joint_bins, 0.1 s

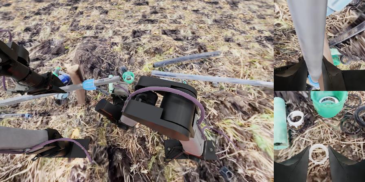R joints 68 121 46 34 64 42, 277 33 254, 96 -4 -28, -5 -100 -6, 33. L joints 23 86 62 -68 11 -76, 239 297 363, 4 -20 -98, 99 16 0, 23. Camera -13 -53 818, 48 1 -88, 1 -100 -1

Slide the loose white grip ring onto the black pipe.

132 116 125 111 130 144 75 128 128 128 128 128 128 34
